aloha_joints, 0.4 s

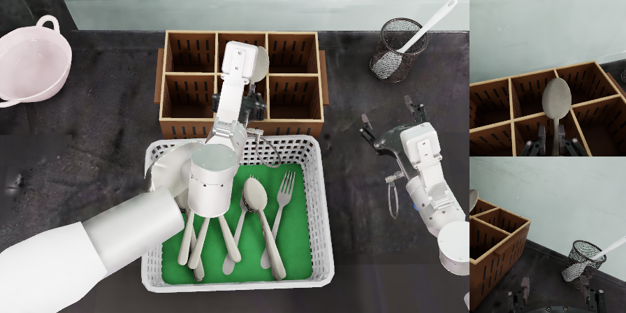R joints 8 36 -24 -87 18 -1 -3, 576 -241 124, 95 26 -15, 30 -90 32, 68. L joints -52 16 75 -76 -71 15 47, 614 3 128, 86 -16 -48, -19 -98 0, 18. Camera 152 4 873, 41 2 -91, 2 -100 -1
[-0.909, 0.273, 1.300, -1.328, -1.238, 0.260, 0.818, 0.25, 0.146, 0.636, -0.414, -1.516, 0.310, -0.012, -0.058, 0.97]

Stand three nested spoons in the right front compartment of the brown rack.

[-0.897, 0.437, 1.262, -1.621, -1.312, 0.369, 0.913, 0.27, 0.125, 0.673, -0.389, -1.819, 0.456, 0.464, -0.065, 0.69]
